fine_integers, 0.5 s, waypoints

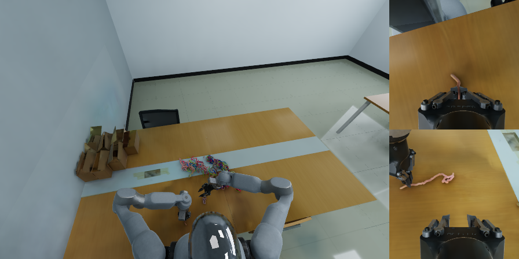R 407 5 85, -4 61 -79, 100 7 0, 36. L 242 124 19, -17 2 -99, 15 99 -1, 5. Camera -44 44 1339, 68 -2 -74, -5 -100 -2
40685,482,8456,-17695,-18947,-6036,3620,24197,12449,1931,-2176,-29615,-108,499

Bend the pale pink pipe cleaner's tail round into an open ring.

40948,5488,7105,-14036,-21051,-4934,3676,27607,17346,1861,-11210,-27633,-893,112
